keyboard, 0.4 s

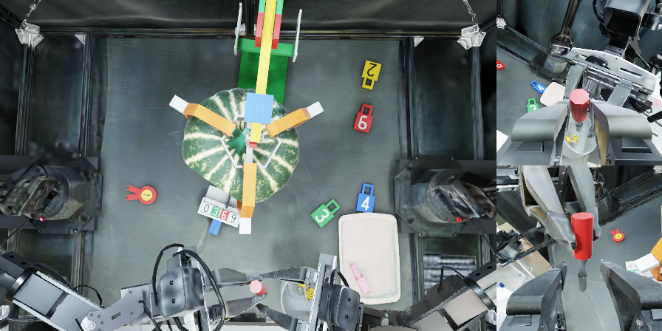R 25 544 -156, -94 29 16, 26 33 91, 36. L 11 509 -143, 94 34 9, 24 -43 -87, 18. Camera 853, 0 100 9, 100 0 0

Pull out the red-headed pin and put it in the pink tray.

R> x36 L> x15
